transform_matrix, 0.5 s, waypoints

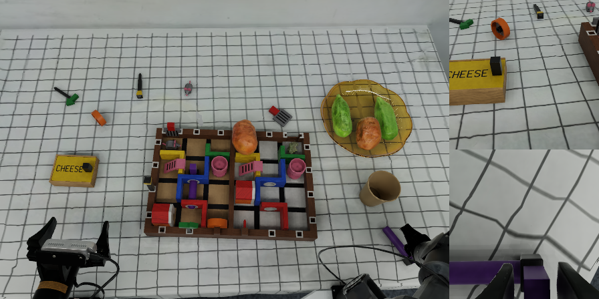R 94 -464 62, 12 -34 -93, -88 -47 6, 26. L 172 281 132, 93 -8 -37, -11 -99 -5, 102. Camera 0 -2 866, 42 -3 -91, -4 -100 2
right matrix: 0.457 -0.881 0.124 0.094 -0.813 -0.470 -0.344 -0.464 0.362 0.056 -0.931 0.062; gripper: 0.026
left matrix: 0.360 -0.107 0.927 0.172 -0.088 -0.993 -0.081 0.281 0.929 -0.053 -0.367 0.132; gripper: 0.102

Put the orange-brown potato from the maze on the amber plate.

right matrix: 0.465 -0.877 0.123 0.096 -0.812 -0.477 -0.337 -0.458 0.354 0.057 -0.934 0.103; gripper: 0.027
left matrix: 0.360 -0.107 0.927 0.172 -0.088 -0.993 -0.081 0.281 0.929 -0.052 -0.367 0.132
